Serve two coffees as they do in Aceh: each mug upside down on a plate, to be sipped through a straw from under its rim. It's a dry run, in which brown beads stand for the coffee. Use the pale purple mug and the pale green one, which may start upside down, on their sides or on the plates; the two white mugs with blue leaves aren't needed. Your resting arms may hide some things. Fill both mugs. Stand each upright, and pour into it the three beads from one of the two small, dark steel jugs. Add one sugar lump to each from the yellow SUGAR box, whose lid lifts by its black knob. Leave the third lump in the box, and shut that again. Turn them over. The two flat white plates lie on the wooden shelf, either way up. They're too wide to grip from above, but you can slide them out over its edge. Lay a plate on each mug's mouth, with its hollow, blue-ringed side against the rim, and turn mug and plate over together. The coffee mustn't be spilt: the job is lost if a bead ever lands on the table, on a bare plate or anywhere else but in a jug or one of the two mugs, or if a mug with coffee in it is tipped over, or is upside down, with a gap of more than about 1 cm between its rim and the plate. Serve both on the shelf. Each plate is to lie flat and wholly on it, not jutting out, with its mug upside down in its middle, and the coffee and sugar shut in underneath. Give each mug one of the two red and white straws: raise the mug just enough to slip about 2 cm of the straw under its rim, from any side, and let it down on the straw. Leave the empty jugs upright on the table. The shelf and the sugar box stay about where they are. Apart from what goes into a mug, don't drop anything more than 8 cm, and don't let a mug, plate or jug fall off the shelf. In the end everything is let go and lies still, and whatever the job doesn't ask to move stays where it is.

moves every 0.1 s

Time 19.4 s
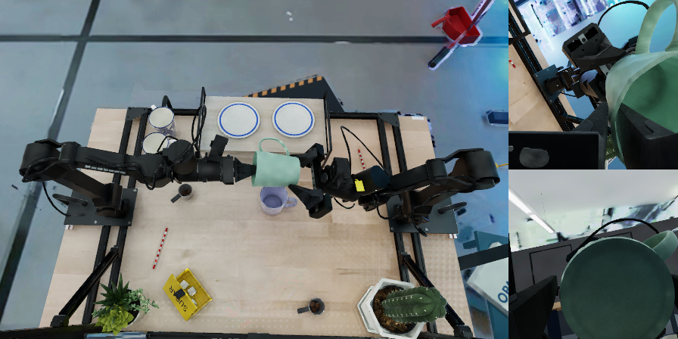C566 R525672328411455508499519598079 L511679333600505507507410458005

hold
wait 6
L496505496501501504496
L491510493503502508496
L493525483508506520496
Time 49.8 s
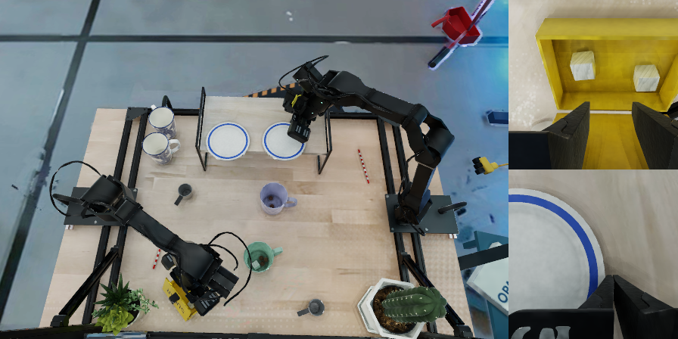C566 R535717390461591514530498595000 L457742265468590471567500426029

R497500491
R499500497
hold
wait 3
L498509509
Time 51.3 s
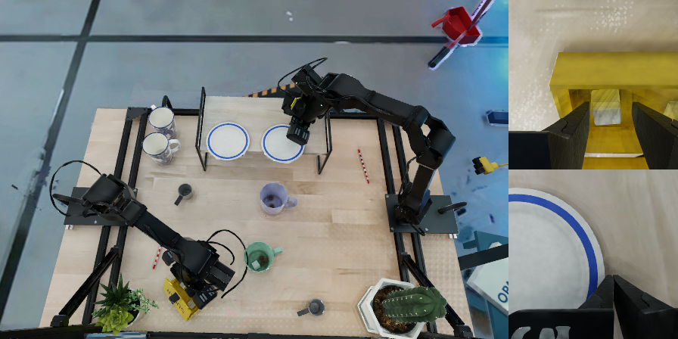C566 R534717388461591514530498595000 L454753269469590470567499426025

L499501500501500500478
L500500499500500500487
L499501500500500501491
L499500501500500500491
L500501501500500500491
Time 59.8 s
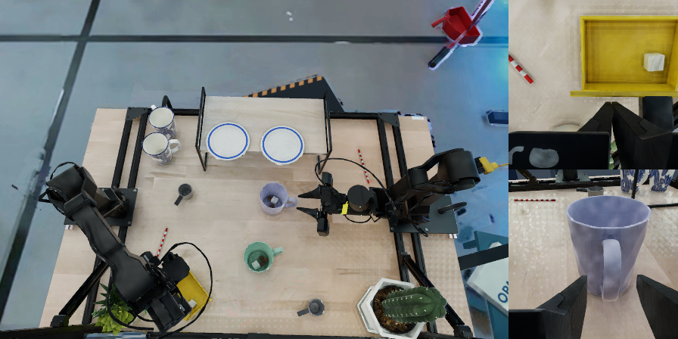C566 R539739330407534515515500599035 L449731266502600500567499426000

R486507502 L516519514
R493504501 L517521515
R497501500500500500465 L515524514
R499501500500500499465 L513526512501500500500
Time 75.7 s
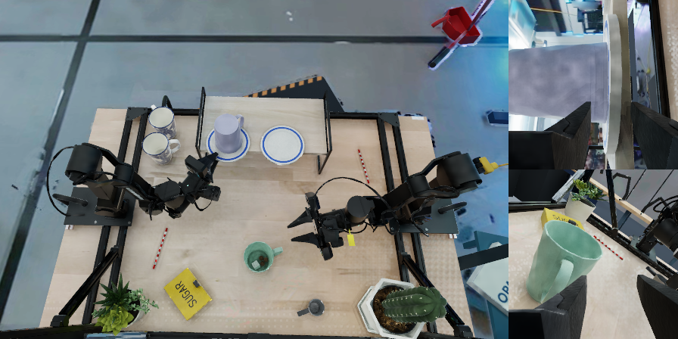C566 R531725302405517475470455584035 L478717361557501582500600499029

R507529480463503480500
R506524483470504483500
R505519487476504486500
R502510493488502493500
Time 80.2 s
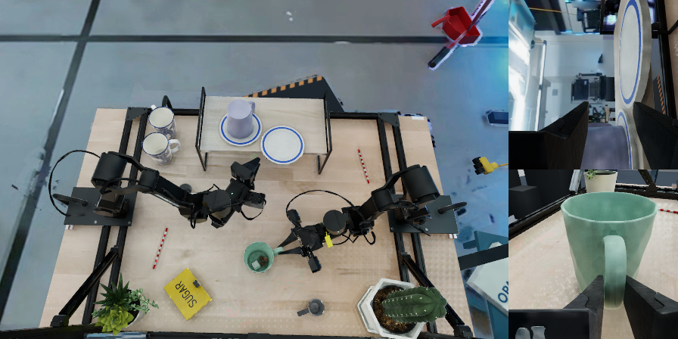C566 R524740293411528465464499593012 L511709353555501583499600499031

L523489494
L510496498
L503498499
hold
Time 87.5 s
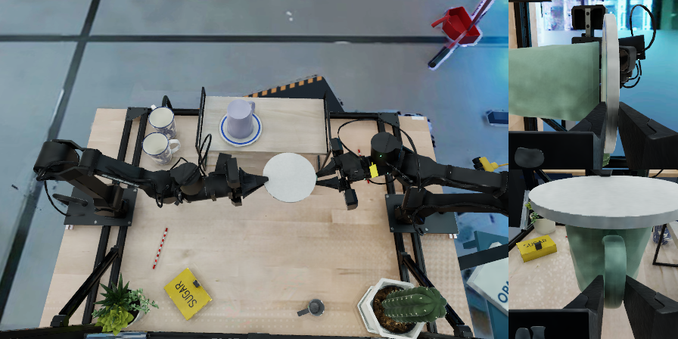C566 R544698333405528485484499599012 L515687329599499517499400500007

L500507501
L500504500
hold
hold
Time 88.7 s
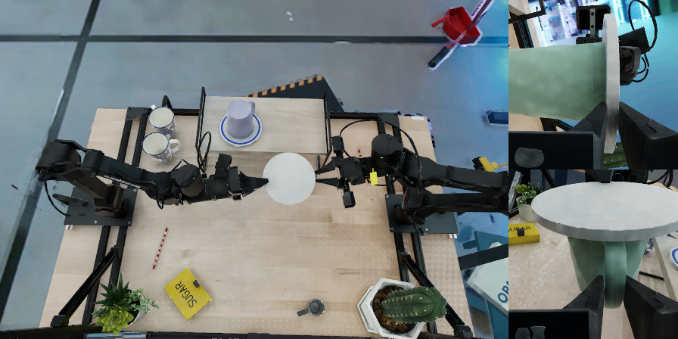C566 R543698335404528492485473595012 L515688329599499517504404473007

R499496511530501506490 L500500500531499505493
R499494511533501506490 L500500501533499506493
R499492511538501506490 L500500500538498506493
R498490510542501507490 L500501500541498507493
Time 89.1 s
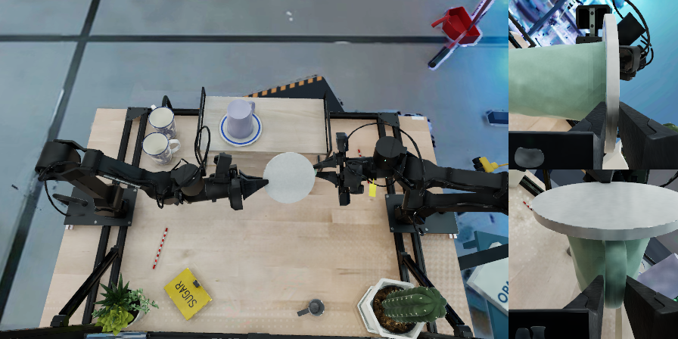C566 R543696339402522503488436576012 L515688329599499516510423437007

R499488509546502508490 L500501500546498508493
R500485508548502509490 L500500501548498508493
R500483505550502509490 L500501501551498509493
R500482503551502509490 L500499500551498509493
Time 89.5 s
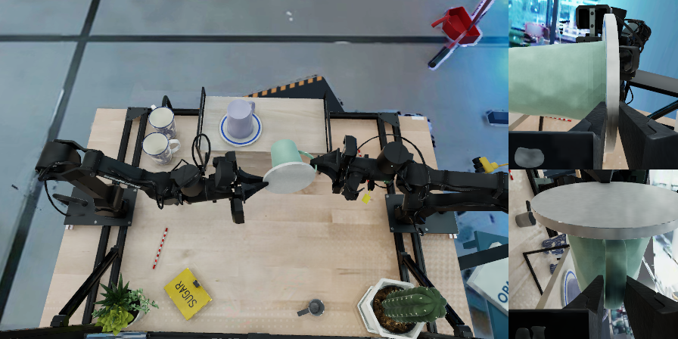C566 R542690342401505512497402519012 L515688329599499515515480403007

R500482499552501509490 L500500500551498509493
R501483496551501509490 L500500501551498508493
R502486493549502508490 L500500501549498508493
R502487492546502508490 L500500500547498508493
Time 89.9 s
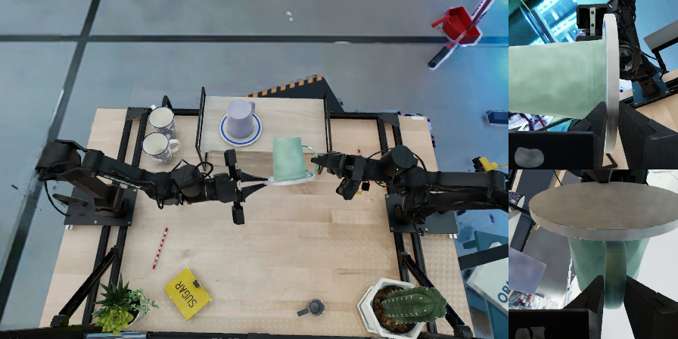C566 R542682341402483508509418443012 L515688329599500515512557419007

R502490490543501507490 L500500500543498507493
R502492489539501506490 L500499500540498506493
R502494490535501506490 L500500501535498506493
R502497491532501505490 L500500501532498506493
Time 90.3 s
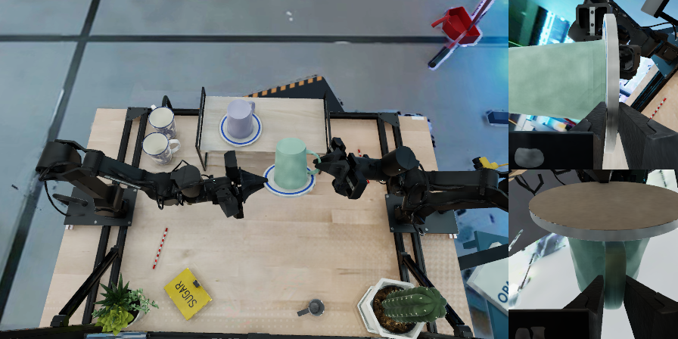C566 R543679337403474497514455412012 L515688329599500515507589455007

R502498491528501504490 L500500501528499505493
R501499491525501504490 L500499500526499504493
R500500494518501503490 L500499500518499503493
R501500495513500502490 L500500500513499502493
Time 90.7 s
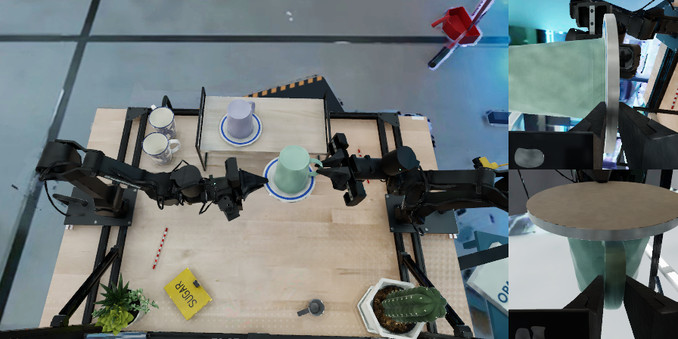C566 R544678333405471488516489402012 L515688329599501515501599489007

R501501498506500501490 L500501500506500501493
hold
hold
hold
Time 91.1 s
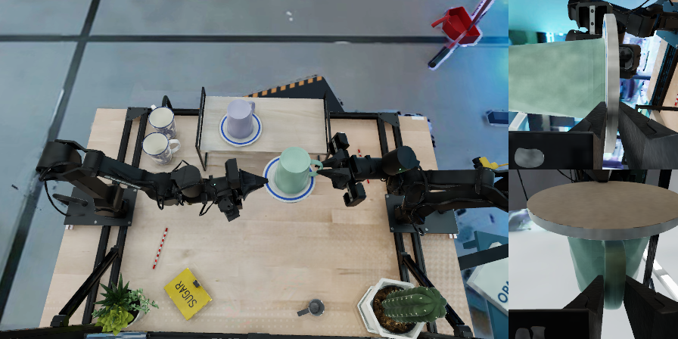C566 R544678333405471486516494402012 L515688329599501516500600494007

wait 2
R500500501500500500524
R500500500500500500524
R509503501500500500520
R518506502500500499505
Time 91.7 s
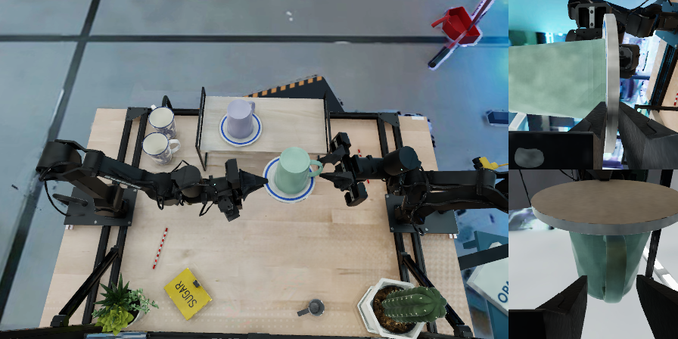C566 R546678334405471487516494401035 L515689329599501516500600494007

R522507504
R522508503
R514505502
R505502500
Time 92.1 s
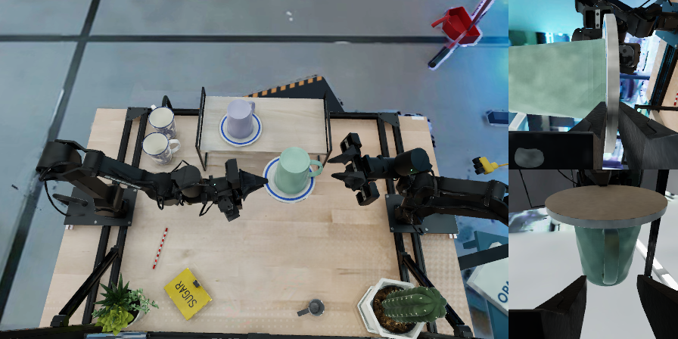C566 R553681335405472487516493402035 L515689329599501516500600494007

hold
hold
hold
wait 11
R506508504484501495486 L503511513500489501493
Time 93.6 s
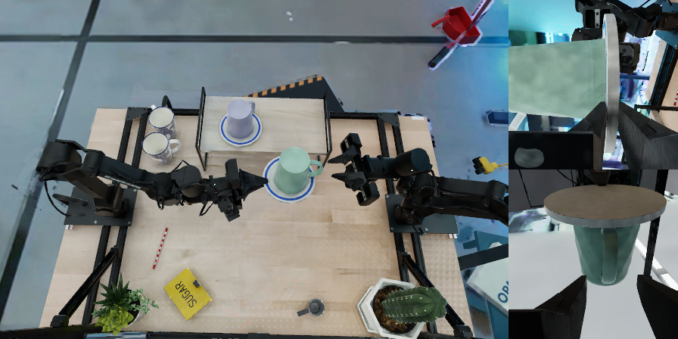C566 R554681335405471487516491402033 L515689329599501517500600494007

R512517510468502490486 L505521527500478501493
R513525513459503487491 L505528533501472501493
R513527513459504487500 L505527533501473501493
R514523512460506489500 L504527533501473502493
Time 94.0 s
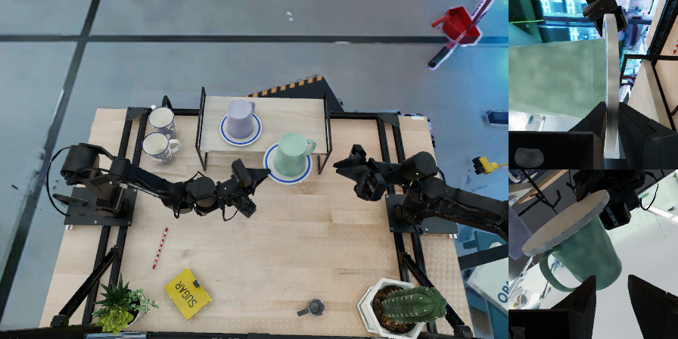C566 R558689339401484502507446416022 L517698340588502547500600496007

R515524512459507490500 L504527532501473501493
R515522512459509493500 L504527532501473501493
R516521512460510494500 L504526531501473501493
R516522512460511495500 L504523526500479501493
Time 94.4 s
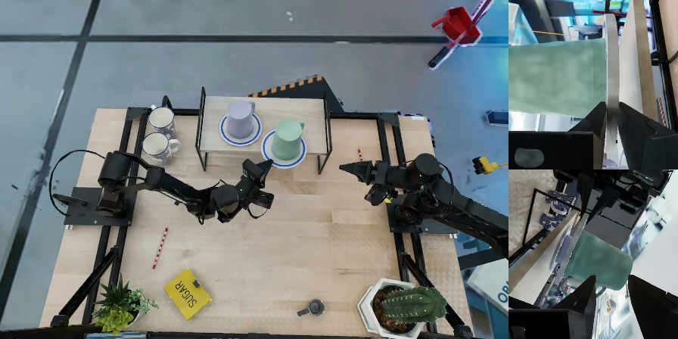C566 R564698344402502520490409459022 L518709353565501576500600499007

R516522512461513496500 L504521521500485501493
R516523511462515497500 L504516512500494500493
R516523512462517498500 L503513507
R516523512462518499500 L501509503
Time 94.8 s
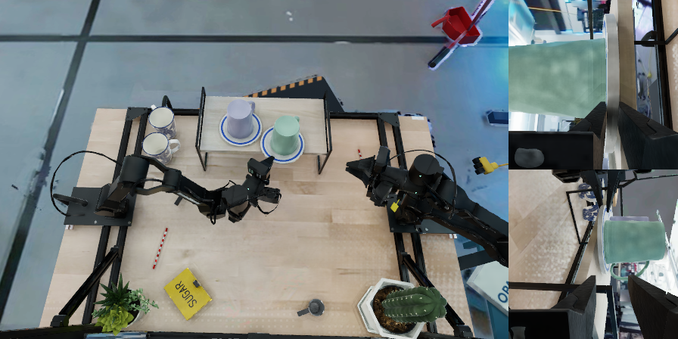C566 R571707348408520535483402514022 L520716359555501584500600499007

R517523512463519500500 L501506501
R517523512464521501500 L500503500
R517524512465523501500
R517524512467525502500 L500501500500500501525
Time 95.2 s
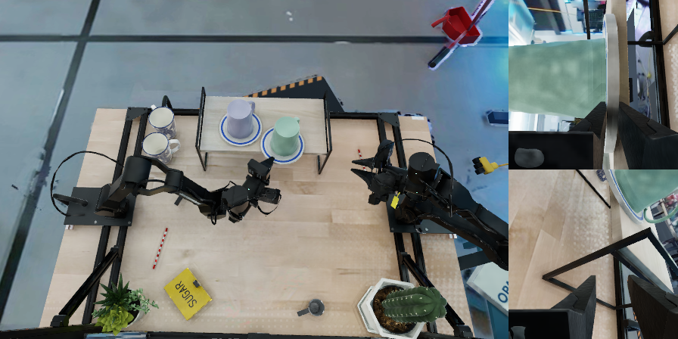C566 R579717353422541547500425566022 L520717359555501584500600499009

R518524513468527502500 L500501500500500501525
R518524513470529503500 L500500500500499500520
R518524513471530503500
R518525512473531504500
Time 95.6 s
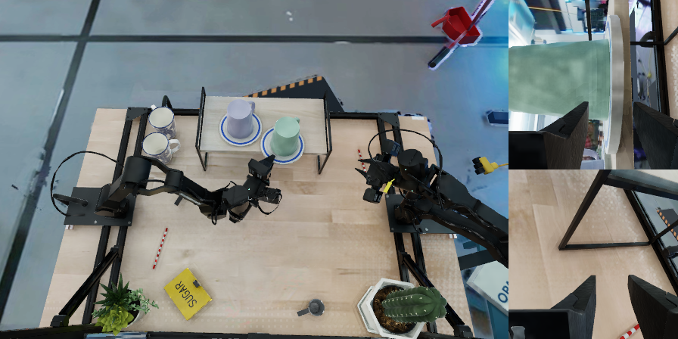C566 R586726358438557554530454584022 L520717359555501584500600499031

R519525513475533504500
R518525512478535504500
R519526513479536504500
R519525513482537505500
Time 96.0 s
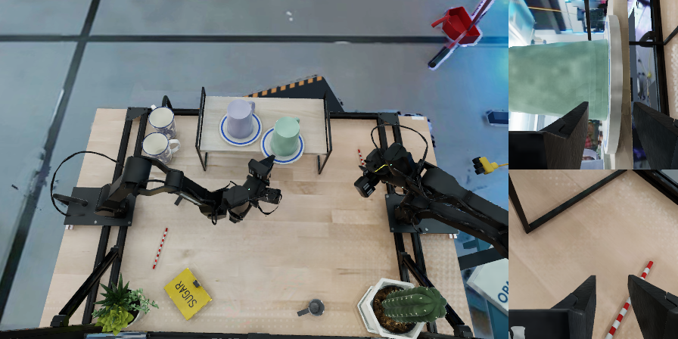C566 R593735363461572558570483569022 L520717359554501584500600499031

R519524513485538506500
R518524513488538505500
R518523513490537505500
R513517509493526503500
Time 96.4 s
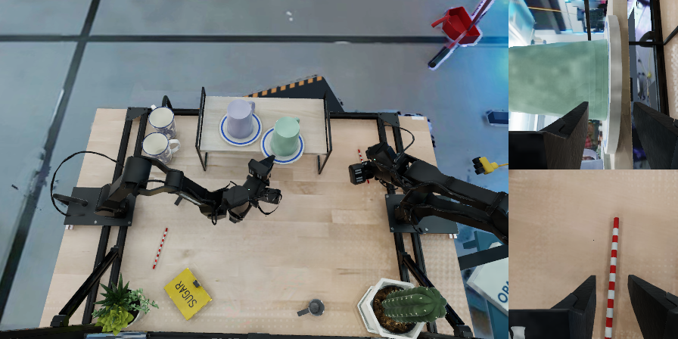C566 R600746367487582556596498526022 L520717359555501584500600499031

R508512505496516501500
R503505502499507500500
hold
hold
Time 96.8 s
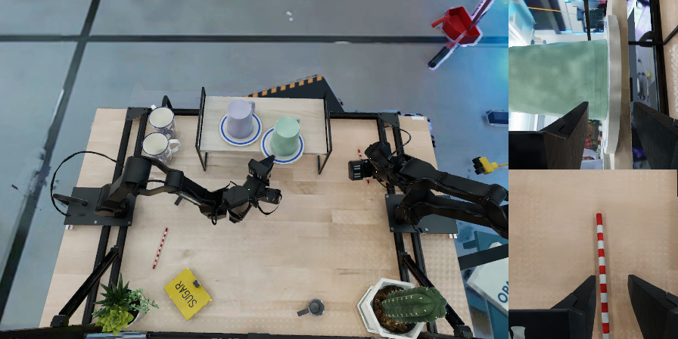C566 R603748369494583555599499512022 L520717359555501584500600499031

hold
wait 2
R499502499
R498503499500498500500
R498505498
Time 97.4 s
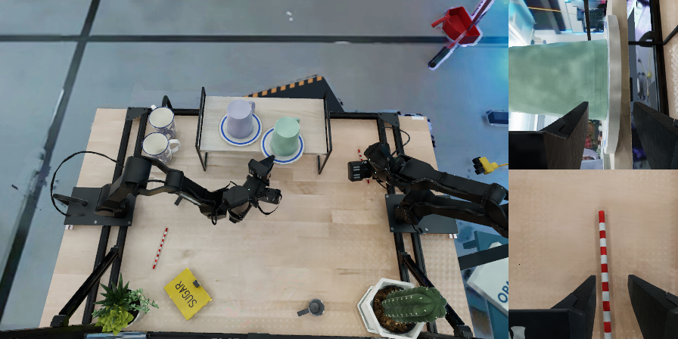C566 R602749368493583555599499513022 L520717359555501584500600499031

R499504498
R499504498499498500500
R499504499
R499506499
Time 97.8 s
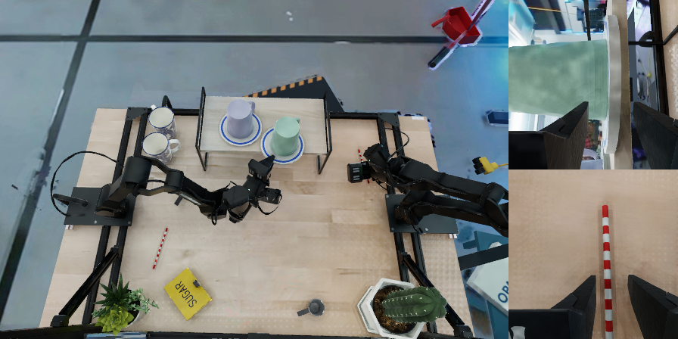C566 R602751368492583555599499515022 L520717359555501584500600499031

R499505499
R500505499500499500500
R500505499
R500505500
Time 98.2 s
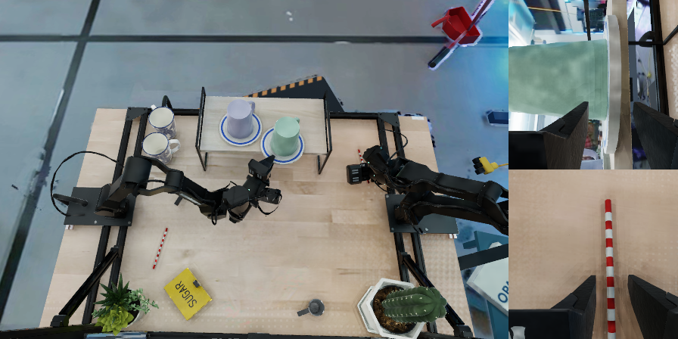C566 R601752368492583555599499516022 L520717359555501584500600499031

R500504500
R500504500
R500505499
R500504499
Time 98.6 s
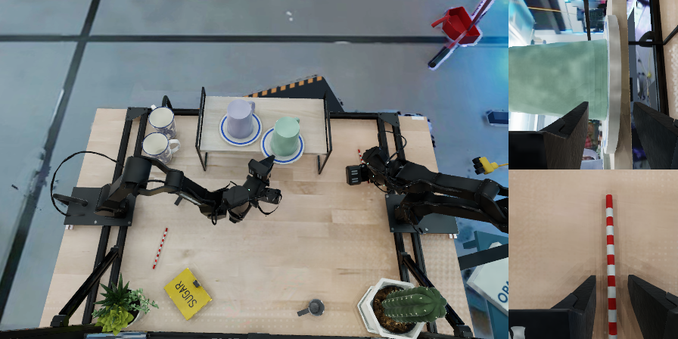C566 R601754367492583555599499516022 L520717359555501584500600499031

R500503500
R500504500
R500505500
R500505500
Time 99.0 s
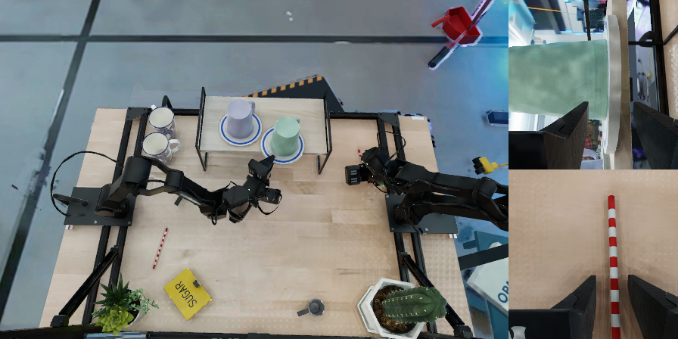C566 R601755368491582556599500516022 L520717359555501584500600499031

R500500500
R500500500
hold
R501501499
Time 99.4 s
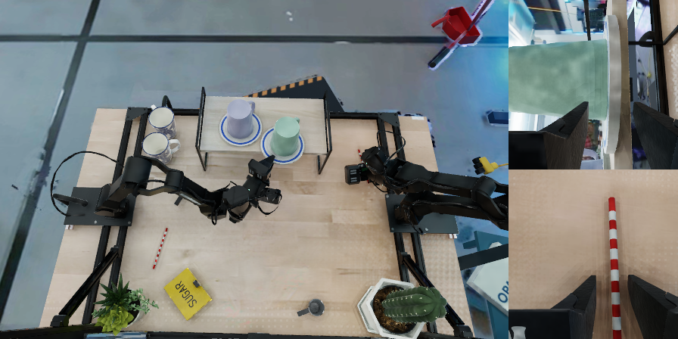C566 R601755369491583556599500516022 L520717359555501584500600499031

R501501498
R501501499500500500478
R500501499500500500478
R501502499500500500489
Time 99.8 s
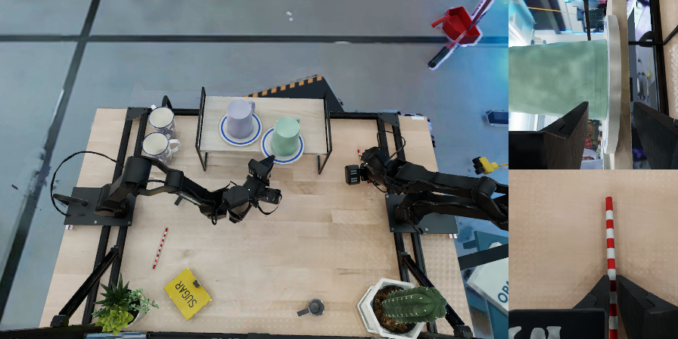C566 R601755368492583556599499516004 L520717359555501584500600499031

hold
R501501498
R501502498
R501502499
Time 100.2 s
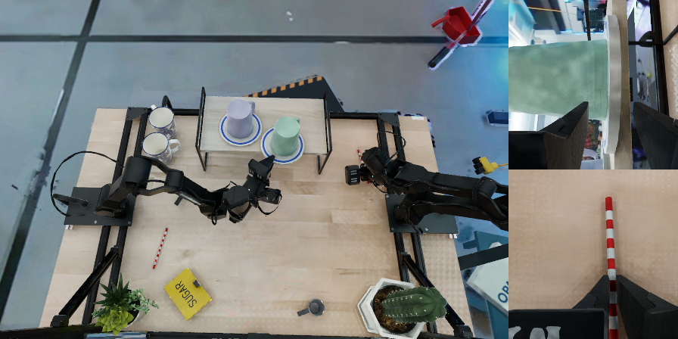C566 R601755368491582556599500516005 L520717359555501584500600499031

R501502499
hold
R501501499
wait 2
R501502498
R501501498
hold
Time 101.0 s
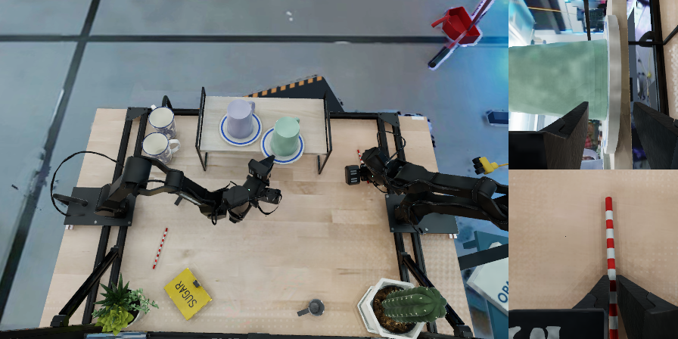C566 R601755368491582556599500516005 L520717359555501584500600499031

hold
hold
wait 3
L495502492
L491504485
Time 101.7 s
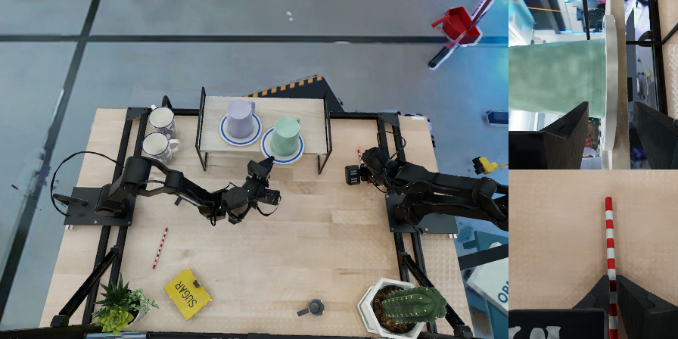C566 R601755368491582556599500516005 L519718357555501584500600499031

L493509488
L497512496
L502510506
L506506510
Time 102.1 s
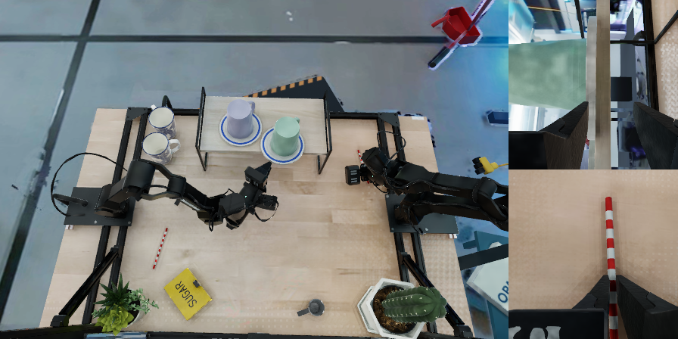C566 R601755368491582556599500516005 L518721356554501584500600499031

L509501514
L511499516
L511499517
L511499517501501501500
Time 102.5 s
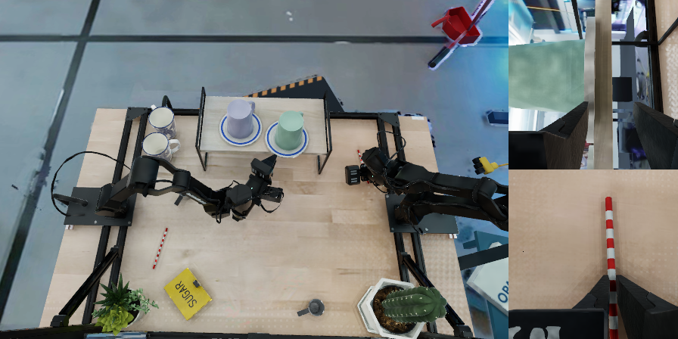C566 R601755368491582556599500516005 L522721362554501584500600499031

L511499517
L511499517
L508499513
L506500510
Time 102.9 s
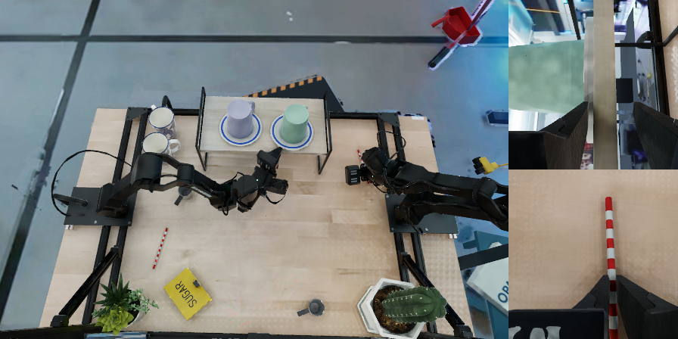C566 R601755368491582556599500516005 L526721369555501584499600500031

L503500505
hold
hold
hold
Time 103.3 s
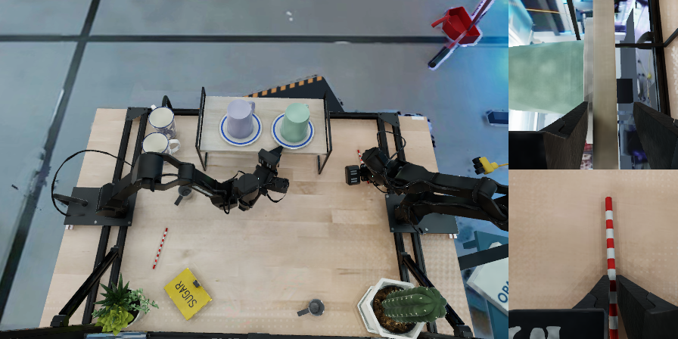C566 R601755368491582556599500516005 L526721369555501584499600500031

hold
hold
hold
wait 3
R498485498 L491500485499501499500
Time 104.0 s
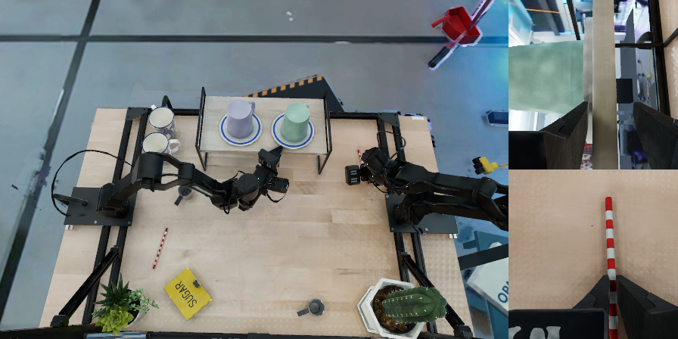C566 R601754368491582556599500516005 L526722369555501583498600499031

R494468497 L482498471498502498500
R485451494499499501496 L484484473491510495540
R477442492498499504496 L490471485485517491540
R471438491496498507496 L498460498476521489535
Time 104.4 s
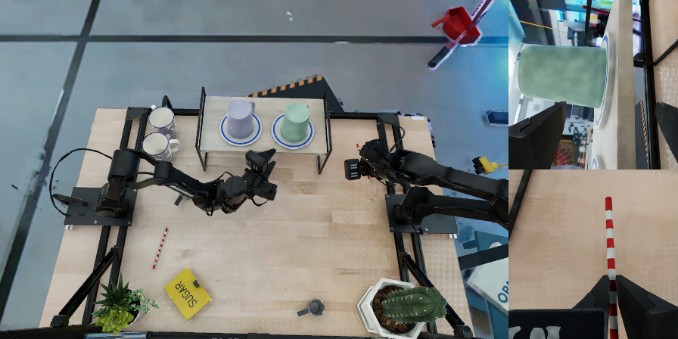C566 R595738365489584553598501518005 L521716361565507576504599487063

R470438490495497507496 L502457504470521490516
R467439490495496508496 L504456513465517491506
R465440489495495508496 L504461517462514493500
R460445490494496509496 L504465522460509494500
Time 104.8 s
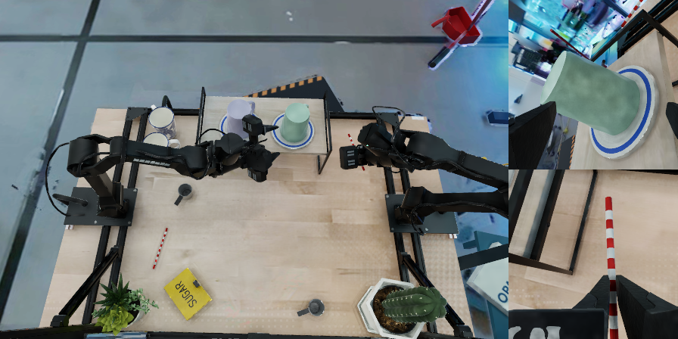C566 R580712361477586545596514522005 L523698366582531548508576436079

R456448489494496509496 L505470524460506496500
R448466488495496509496 L506474525460503497500
R443483486495495508496 L505478526459501497500
R445509486494496507496 L505483524462499498500
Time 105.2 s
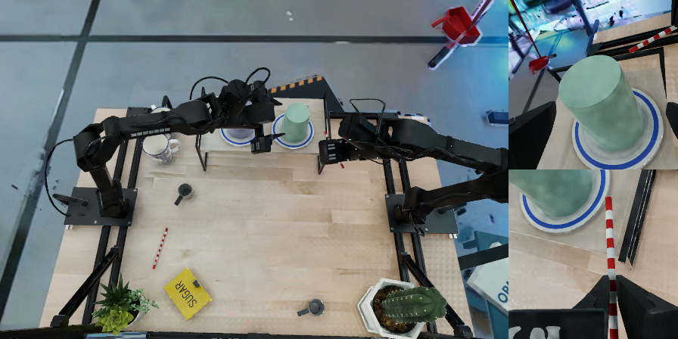C566 R559701356465586537593527526005 L526689377585548524511529405079

R450525485495496508496 L505485523464499499500
R466527489497498505496 L504490515477499500500
R480518493498499503496 L502495507488500500500
R492507499 L502499502496500500500
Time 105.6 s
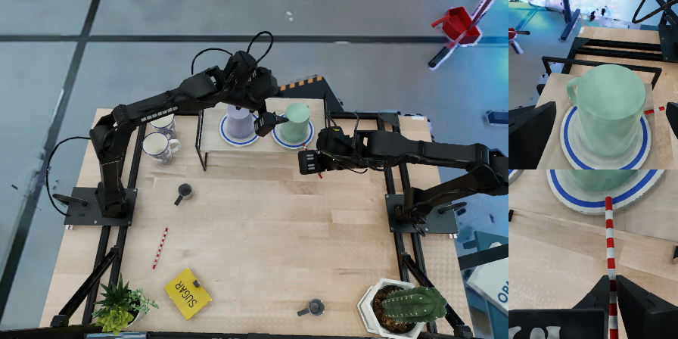C566 R548710352459585532590533528005 L527686383584553512513501401079

R497502500
hold
R499498501
R500498501
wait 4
L508511500
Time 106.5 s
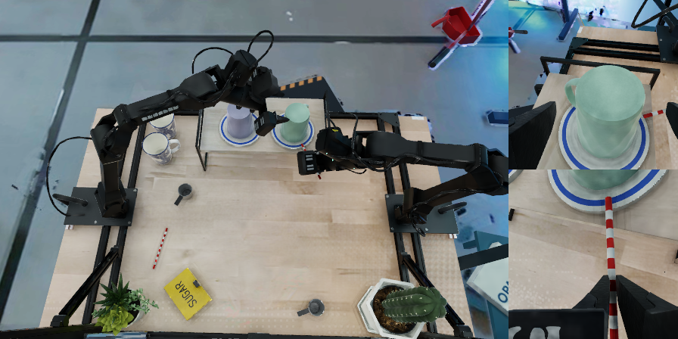C566 R547711352458585532590534528005 L528686383584553511513500401079

L516522499
L520523501
L520518503
L518510503
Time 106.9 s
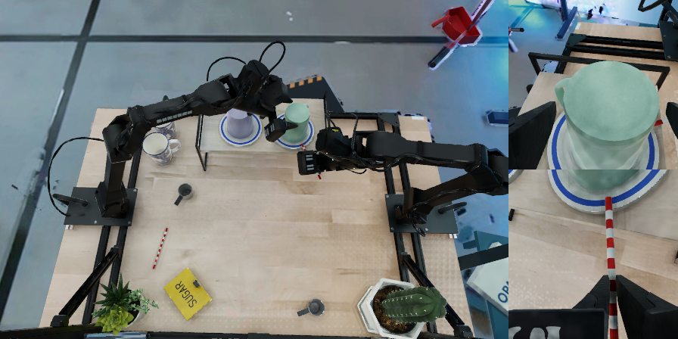C566 R547711352458585532590534528005 L534694383584553511513500401079

L516509503
L510506502
L504501501
L501500500500499499460
